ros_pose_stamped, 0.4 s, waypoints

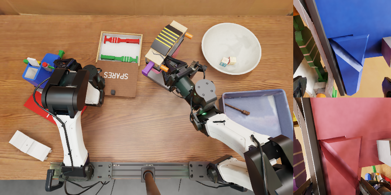R 369 -47 231, 81 58 -3, -13 13 -98, 45. L 409 381 93, 38 93 -3, 18 -4 98, 78. Camera 55 23 816, 30 -1 -95, 0 -100 1
right_pose: {position: {x: 0.3693, y: -0.0466, z: 0.2314}, orientation: {x: -0.606, y: 0.383, z: -0.260, w: 0.646}}
right_gripper: {position: 0.0448}
left_pose: {position: {x: 0.4092, y: 0.3812, z: 0.0932}, orientation: {x: 0.202, y: 0.688, z: 0.694, w: 0.072}}
left_gripper: {position: 0.0779}

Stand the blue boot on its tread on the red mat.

right_pose: {position: {x: 0.3686, y: -0.0465, z: 0.2287}, orientation: {x: -0.605, y: 0.390, z: -0.257, w: 0.645}}
right_gripper: {position: 0.0000}
left_pose: {position: {x: 0.4024, y: 0.3658, z: 0.0937}, orientation: {x: 0.193, y: 0.690, z: 0.693, w: 0.077}}
left_gripper: {position: 0.0784}
